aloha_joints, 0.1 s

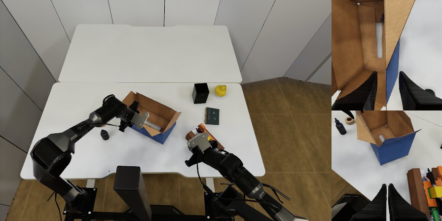R joints 42 44 -37 -5 44 6, 176 -161 234, 56 44 -70, 62 -78 0, 0. L joints -35 94 -75 3 54 80, 325 91 177, 30 -19 -93, -84 41 -36, 29. Camera -144 -48 997, 54 0 -84, 4 -100 3
[-0.616, 1.646, -1.309, 0.053, 0.939, 1.402, 0.30, 0.729, 0.777, -0.650, -0.082, 0.764, 0.100, 0.00]

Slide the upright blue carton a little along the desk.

[-0.608, 1.665, -1.295, 0.044, 0.899, 1.407, 0.30, 0.729, 0.777, -0.650, -0.082, 0.764, 0.100, 0.00]
